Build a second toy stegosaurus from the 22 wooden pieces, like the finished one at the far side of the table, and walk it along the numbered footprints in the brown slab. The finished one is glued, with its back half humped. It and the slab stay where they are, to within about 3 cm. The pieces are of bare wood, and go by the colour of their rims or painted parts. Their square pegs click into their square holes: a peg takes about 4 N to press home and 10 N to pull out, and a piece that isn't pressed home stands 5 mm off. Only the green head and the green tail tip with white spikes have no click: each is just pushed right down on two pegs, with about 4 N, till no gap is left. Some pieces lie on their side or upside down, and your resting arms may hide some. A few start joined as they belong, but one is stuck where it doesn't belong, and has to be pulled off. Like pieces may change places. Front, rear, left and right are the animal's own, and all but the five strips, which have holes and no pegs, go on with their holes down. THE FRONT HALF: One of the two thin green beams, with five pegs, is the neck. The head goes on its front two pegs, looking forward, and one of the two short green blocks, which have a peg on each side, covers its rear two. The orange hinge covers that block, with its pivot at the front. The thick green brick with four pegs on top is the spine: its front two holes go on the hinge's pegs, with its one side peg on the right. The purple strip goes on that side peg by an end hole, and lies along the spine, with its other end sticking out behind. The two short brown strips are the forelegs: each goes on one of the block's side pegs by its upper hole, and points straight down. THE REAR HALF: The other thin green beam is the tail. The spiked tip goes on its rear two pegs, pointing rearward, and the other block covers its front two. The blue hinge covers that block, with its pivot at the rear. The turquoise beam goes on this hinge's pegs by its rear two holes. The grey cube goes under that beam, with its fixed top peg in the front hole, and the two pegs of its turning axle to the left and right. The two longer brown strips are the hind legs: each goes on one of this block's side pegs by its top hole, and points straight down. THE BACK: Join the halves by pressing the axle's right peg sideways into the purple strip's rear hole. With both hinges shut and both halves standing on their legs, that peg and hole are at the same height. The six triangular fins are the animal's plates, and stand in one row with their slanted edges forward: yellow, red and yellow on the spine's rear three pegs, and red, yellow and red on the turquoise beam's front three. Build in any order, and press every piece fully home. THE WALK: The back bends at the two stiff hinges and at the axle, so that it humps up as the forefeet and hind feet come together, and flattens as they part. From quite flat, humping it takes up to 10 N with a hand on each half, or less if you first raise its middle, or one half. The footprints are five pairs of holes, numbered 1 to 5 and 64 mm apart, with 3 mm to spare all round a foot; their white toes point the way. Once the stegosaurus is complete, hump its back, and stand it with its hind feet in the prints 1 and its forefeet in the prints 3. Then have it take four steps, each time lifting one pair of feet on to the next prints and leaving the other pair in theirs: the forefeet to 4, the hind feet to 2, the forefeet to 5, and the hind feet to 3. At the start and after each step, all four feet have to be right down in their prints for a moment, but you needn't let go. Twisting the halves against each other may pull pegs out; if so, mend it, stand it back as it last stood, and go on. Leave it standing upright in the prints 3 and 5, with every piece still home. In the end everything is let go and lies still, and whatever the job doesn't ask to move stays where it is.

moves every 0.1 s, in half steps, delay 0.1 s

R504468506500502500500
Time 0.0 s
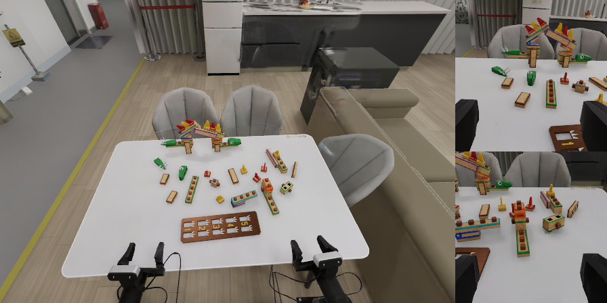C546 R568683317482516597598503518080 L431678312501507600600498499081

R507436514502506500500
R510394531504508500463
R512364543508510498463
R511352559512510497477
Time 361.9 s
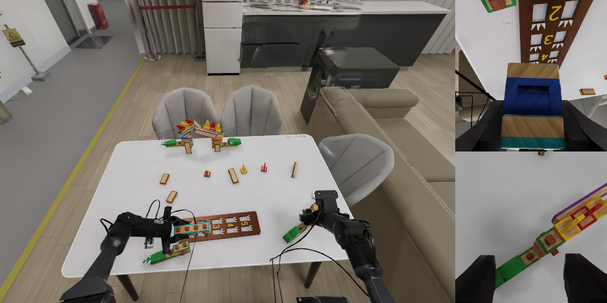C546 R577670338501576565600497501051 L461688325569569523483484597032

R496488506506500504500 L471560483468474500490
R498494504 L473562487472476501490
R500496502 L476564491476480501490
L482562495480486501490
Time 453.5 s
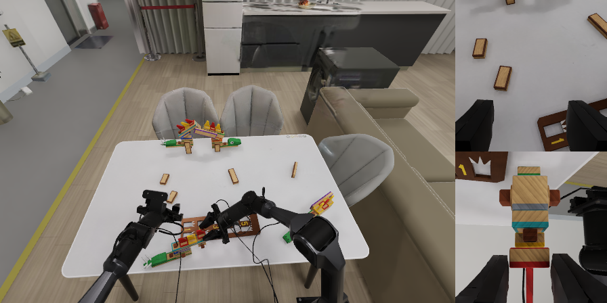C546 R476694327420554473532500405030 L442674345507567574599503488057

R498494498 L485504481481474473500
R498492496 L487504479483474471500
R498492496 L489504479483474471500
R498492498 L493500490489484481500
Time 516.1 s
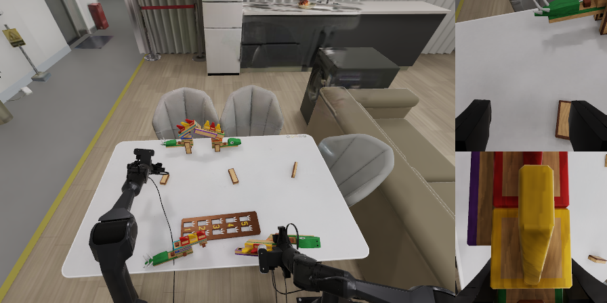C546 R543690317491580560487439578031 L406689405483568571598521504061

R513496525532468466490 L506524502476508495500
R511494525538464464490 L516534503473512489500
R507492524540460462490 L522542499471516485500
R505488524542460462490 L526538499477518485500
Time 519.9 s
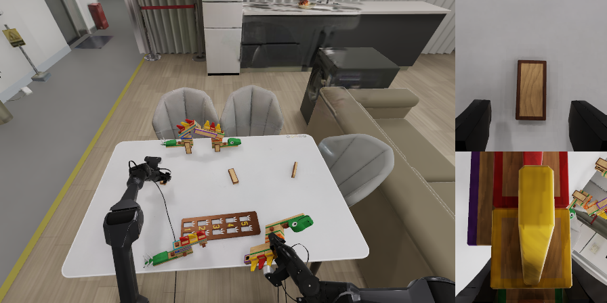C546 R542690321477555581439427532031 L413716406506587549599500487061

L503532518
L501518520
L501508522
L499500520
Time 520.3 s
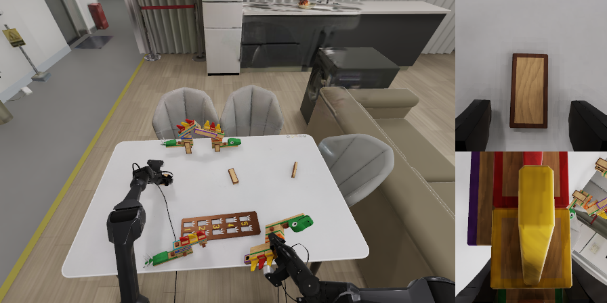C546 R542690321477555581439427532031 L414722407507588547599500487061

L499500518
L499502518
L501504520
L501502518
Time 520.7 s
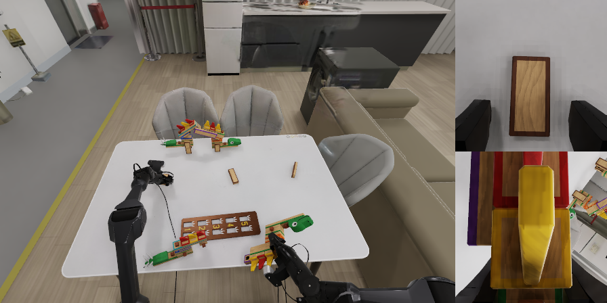C546 R542690321477555581439427532031 L414724408507588548599500487061

L501496516
L499496512
L499496510
L499496510
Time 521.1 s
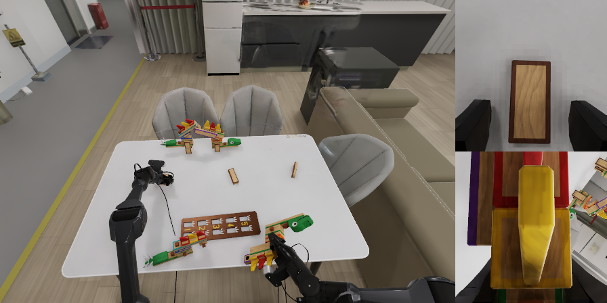C546 R542690321477555581439427532031 L414724409506587548599500487061

L499496510
L500496508
L500496506
L500496504
hold
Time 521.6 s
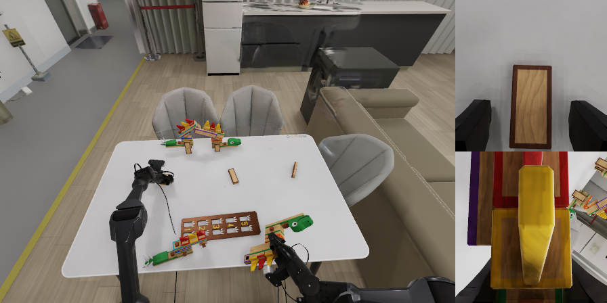C546 R542690321477555581439427532031 L414724410506587549599500487061

hold
hold
L500498500500500500460
L500500500500500500460
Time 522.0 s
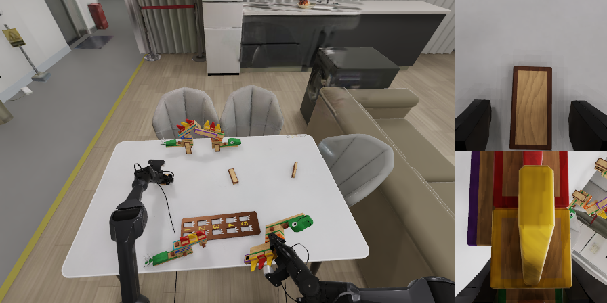C546 R542690321477555581439427532031 L414724410506587550599500487047

L500490500500500500460
L500480500500500500471
L524466499500500496471
L550456495498500492471
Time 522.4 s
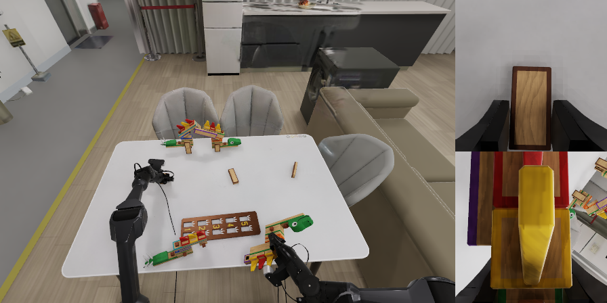C546 R542690321477555581439427532031 L414723411507586550599500487031

L575452492499498490490
L587452490499498488490
L589460488499498486490
L559480485497498490490
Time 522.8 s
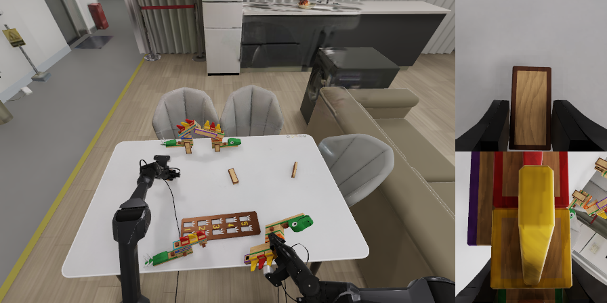C546 R542690321477555581439427532031 L427715412511585552599495487031

L557486481495498490490
L565484479495498488490
L575480478495498486490
L585476474495498486490
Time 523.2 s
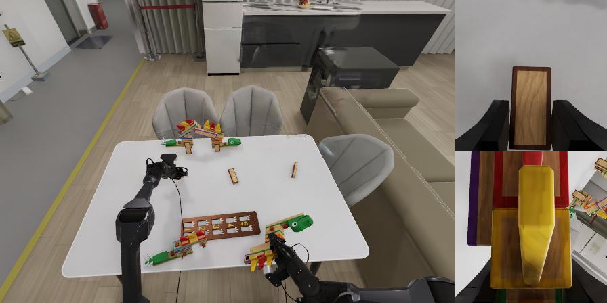C546 R542690321477555581439427532031 L437712410515584552599490487031

L590476470493498486490
L586476468493498486490
L584478466493498486490
L582480464493498486490
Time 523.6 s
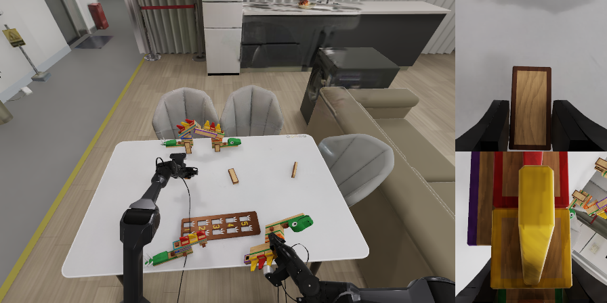C546 R542690321477555581439427532031 L452707407521583551598483487031

L582482462491498486490
L580480460491498486490
L580480458491498486490
L578482456491498486490
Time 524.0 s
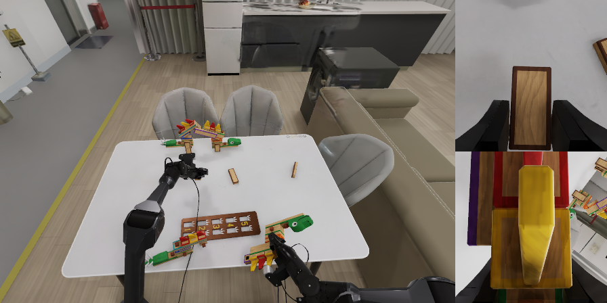C546 R542690321477555581439427532031 L466703402527583549596476487031

L577484452491498486490
L577484450489498485490
L575482450489498485490
L573482450489498487490
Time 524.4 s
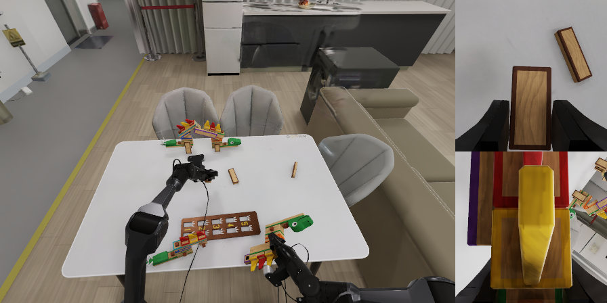C546 R542690321477555581439427532031 L479699396533582547594468488031

L571484446489498487490
L571488444489498487490
L567488439487500487490
L567488439487500487490
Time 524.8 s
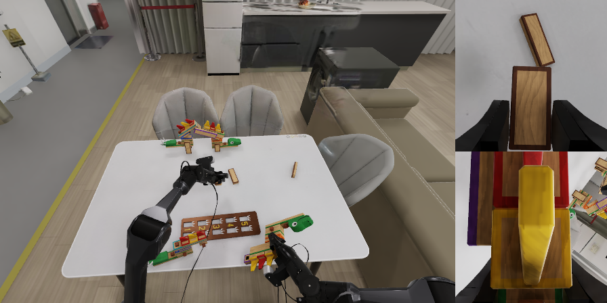C546 R542690321477555581439427532031 L491695388539581544592462489031

L565486439487498487490
L563488435487498487490
L561490433485498489490
L561492433485500489490
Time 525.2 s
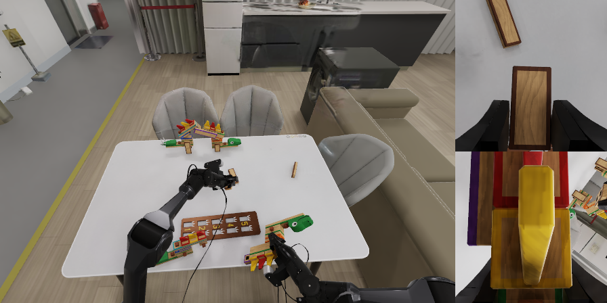C546 R542690321477555581439427532031 L503691379545580540589455491031

L559492433485500489490
L556492429485500489490
L554494427485500489490
L552494425482500491490
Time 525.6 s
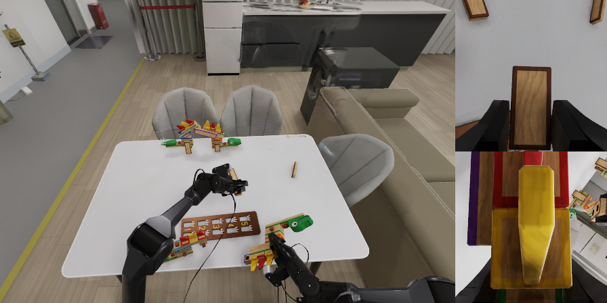C546 R542690321477555581439427532031 L513687369550579536586449493031

L550494424482498491490
L548494424482498491490
L546496422482500491490
L544498422482500491490
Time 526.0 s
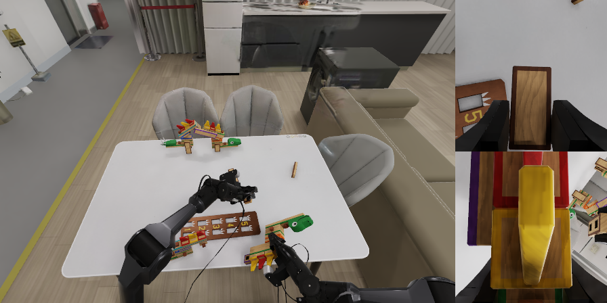C546 R542690321477555581439427532031 L522683357555577531582443495031

L540500428482500493490
L538502428482498493490
L536504430482498495490
L523510449486498497490
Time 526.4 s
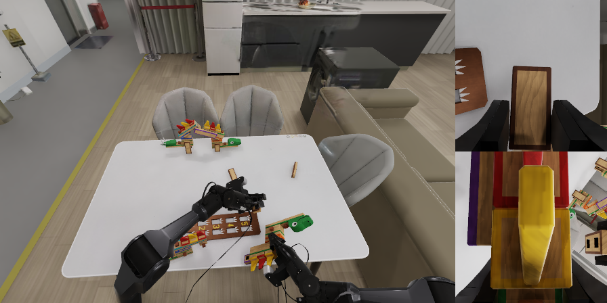C546 R542690321477555581439427532031 L529680345559576526579439499031

L520512457488500497490
L516516461488500497490
L514516469490498499490
L515520473490498499490
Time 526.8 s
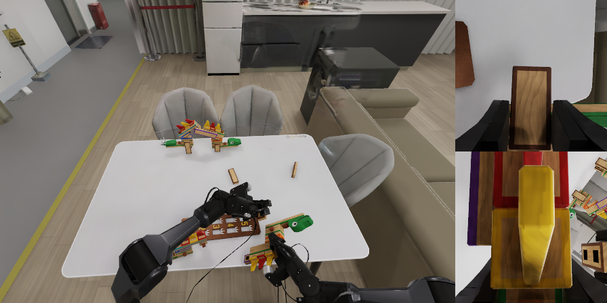C546 R542690321477555581439427532031 L532679339561576522578437501031

L515522477492498500490
L511524483494498502490
L511528487494498502490
L510530493
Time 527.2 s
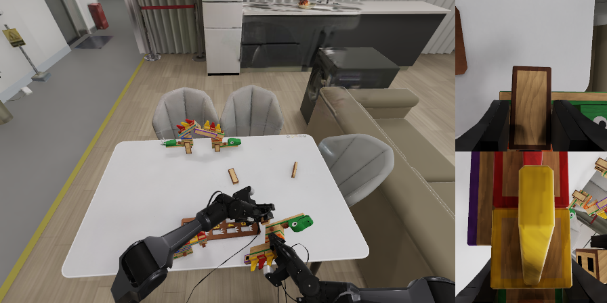C546 R542690321477555581439427532031 L535679335562576521577437502031

L508534494
L506534496
L508538496496498504490
L510540497496498504490
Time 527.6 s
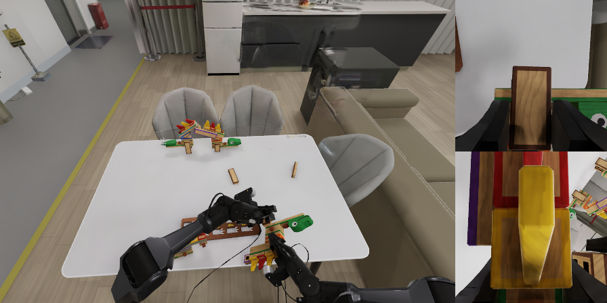C546 R542690321477555581439427532031 L536680335562575521577436501031

L508540496496498504490
L504536498496498506490
L500532500496498506490
L498530502496498506490
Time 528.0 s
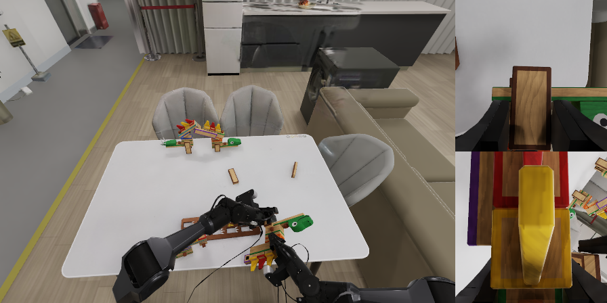C546 R542690321477555581439427532031 L537681334562575521577436502031

L498530502496498506490
L498530502496498506490
L498524502
L498516502
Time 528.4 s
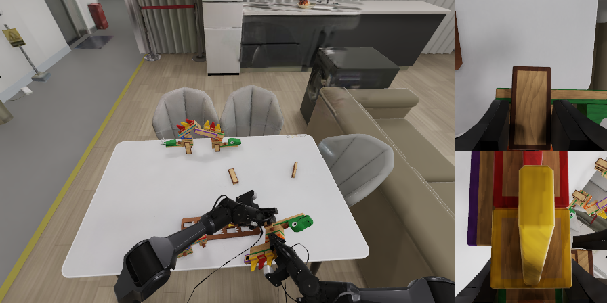C546 R542690321477555581439427532031 L537684334561577520578437503031

L500508500
hold
hold
hold
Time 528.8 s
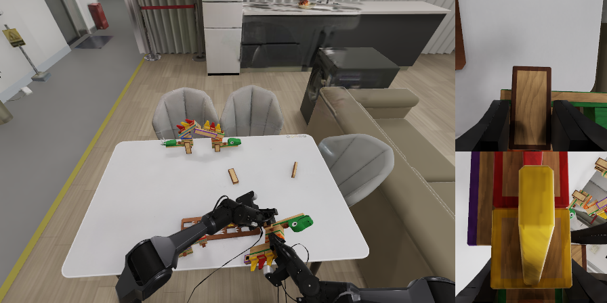C546 R542690321477555581439427532031 L537685334560577520578438504031

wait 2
L502502498
L504504496
L506506496
L506506496
L506506496
L504504498
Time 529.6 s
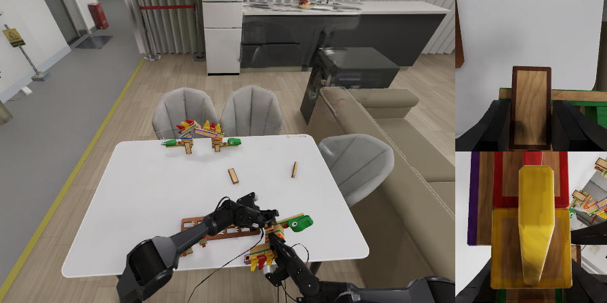C546 R542690321477555581439427532031 L538686333560577520578438504031

L504504498
hold
L502502498
L502502500
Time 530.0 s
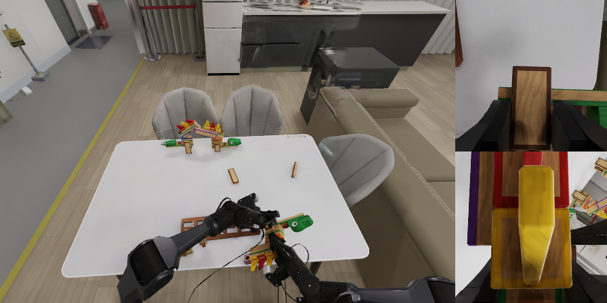C546 R542690321477555581439427532031 L538687333560577520578438504031

L502502500
L502506496
L502510494498502500490
L504514490
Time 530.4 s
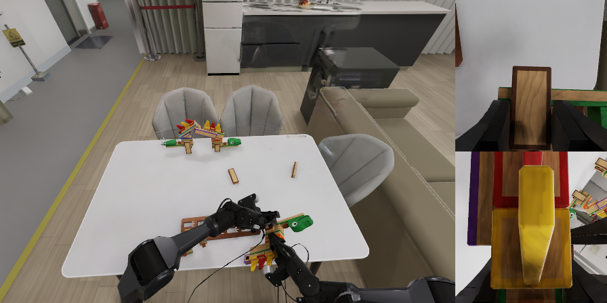C546 R542690321477555581439427532031 L539687333560577521578438504031

L503512490498502502490
L502510492
L500506492
L498506492
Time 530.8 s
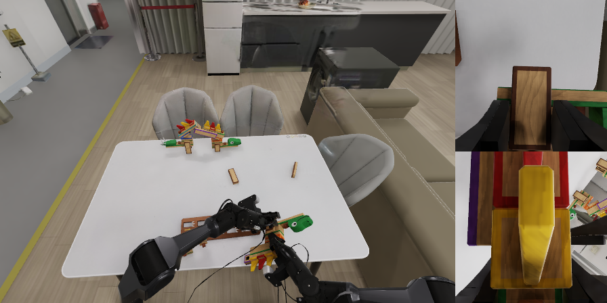C546 R542690321477555580439428532031 L539689332560577520578438504031

L498506492
L498506492
L498504492
L498504494
L500504494
L500504494
L498504494
L498504494
L500504494
L500502496
L500502496
L500502496
L500502496
L500502496
L500502496
L500502496
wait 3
R498494502502500500490 L502508492498502502490
R492490502504498502490 L505514486496502500490
R488484501504496502490 L505522480494504502490
R486480503506496504490 L505530476492504504490
R482476505508494504490 L505536472490504505490
R478470505508492506490 L506542466490506507490
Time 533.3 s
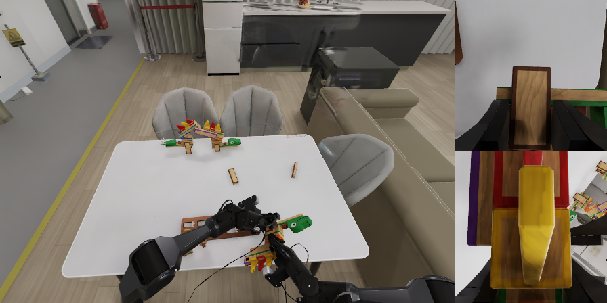C546 R542690320477556580438428532031 L539689332560577519578438504031

R476466505510490506490 L506546462488506509490
R472462507512490507490 L504550458485506511490
R474462507512490505490 L504546460488506509490
R474464507512490505490 L504546462488506509490
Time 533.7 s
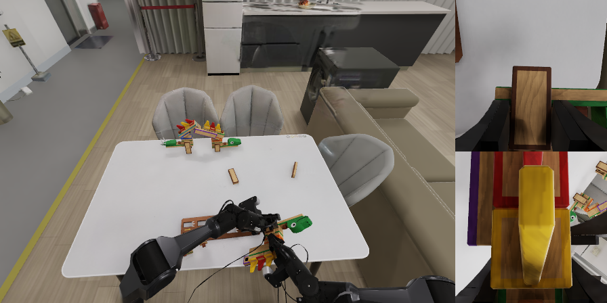C546 R541690320476556580439427533031 L539690332560578519578438504031

R474464507512490505490 L504546462488506509490
R474464507512490505490 L504546462488506509490
R474464507512490505490 L504544462488506509490
R474464507512490505490 L504544462488506509490
R476466505510490504490 L504544462488506509490
R476466505510490504490 L504544462488506509490
R476466505512490505490 L504544462488506509490
R478468505510490504490 L504546462488506509490
R478468505510490504490 L504546462488506509490
R478468505510490504490 L504546462488506509490
R478468505510492504490 L504546462488506509490
R478468505510492504490 L504546462488506509490
R478468505510490504490 L504546460488506509490
R478468505510492504490 L504546460488506509490
R478468505510492504490 L504546460488506509490
R478468505510490504490 L504546460488506509490
R478468505510492504490 L504546460488506509490
R500500500500500500490 L500500500500500500490
hold
R496496500 L500504496
R498496500 L500506496
R498496500 L500506494498500502522
R498496500 L500506494498500502522
R498496500 L496500494498500502518
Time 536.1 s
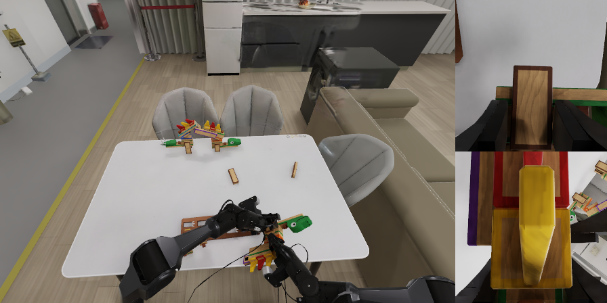C546 R542690321478555581439427532031 L539690332559578518579439505049

R492500498 L494492492
R490500497 L486482491
R492502496 L481472489
R496504496 L476468491
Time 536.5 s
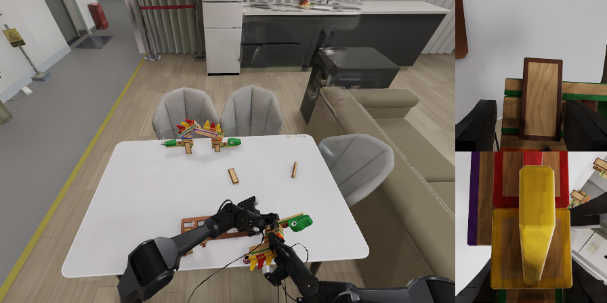C546 R541689321476554581439427530031 L537688330559579517580440505052

R500508496 L474466495
R504510496 L482472505
R510512499 L489476513504496496500
R512512499496504500490 L493478520506496494500
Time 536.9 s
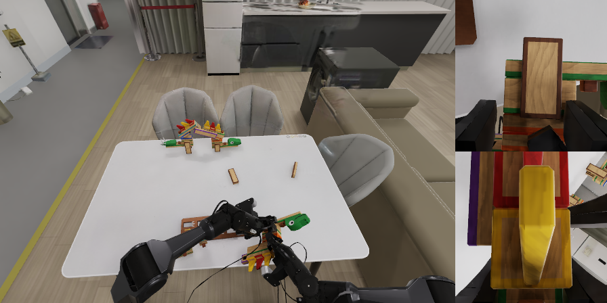C546 R539688321473553581439426528031 L534687326557581514581442505052

R512510499496504498490 L495478524506494492500
R512510499496504498490 L497478526506494492500
R512510501 L497480526506494492500
R510508501 L497482524506494494500
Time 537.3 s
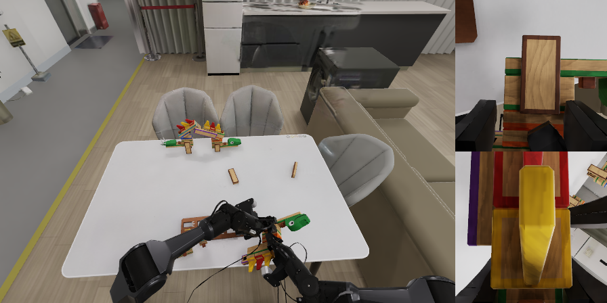C546 R540689321474554580439426530031 L534686326558581514581441504052

R506504500 L499484522506494494500
L501488518504494494500
L501492514504496496500
L502496508
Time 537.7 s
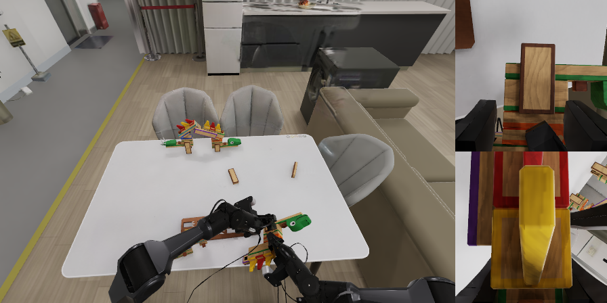C546 R540689321475554580439427531031 L534684328559579516579439504052

hold
hold
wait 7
R520518491498506500490 L475486511504498502500
R541538482496510498490 L453472524508498502500
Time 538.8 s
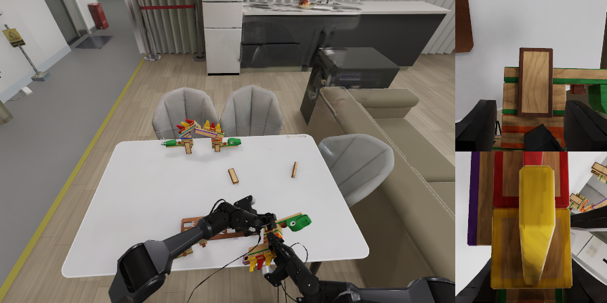C546 R541689321475555580439427531031 L534684329559578518579439504052

R555530487492518496490 L430468535512496505500
R556512495488524493490 L420474536514498509500
R552496501488526491490 L418484534513498513500
R544486498484524491490 L418490530511498513500
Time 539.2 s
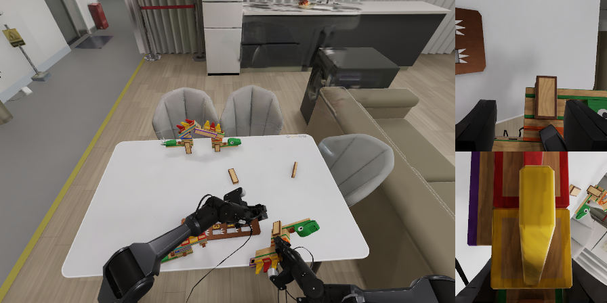C546 R550693319486560579441431542031 L523676336558577527579439502052

R534478496480522493490 L416494528511498513500
R528474493478520495490 L416494528511498515500
R517470489474516499490 L415496526513498515500
R507468486472510503490 L413498522513498517500
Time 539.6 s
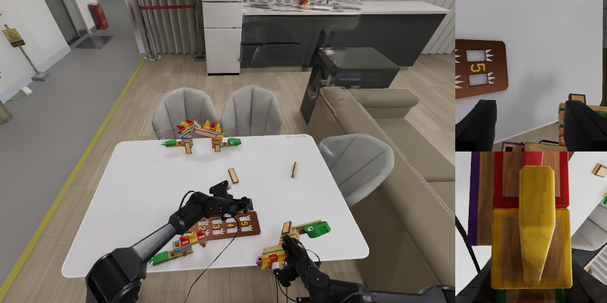C546 R556689318499569572446439557031 L510672342554577535582443500052

R497466484472506507490 L413500520511498517500
R483466483473502513490 L413502518511498517500
R471466481475502519490 L411504516511498519500
R463464482477500523490 L413506514509498518500
